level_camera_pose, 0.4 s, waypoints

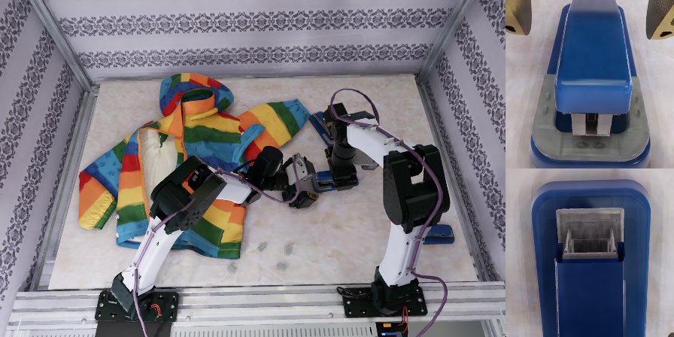R 232 917 500, 7 100 2, 16 1 -99, 66. L 156 941 483, 90 42 15, 18 -2 -98, 84. Camera 953, -1 87 49, 100 1 0
R558729375507600502516501401066 L539735371590542515518498402084

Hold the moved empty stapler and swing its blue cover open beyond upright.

R553727373472596493519499402066 L543736373590539518519499402084
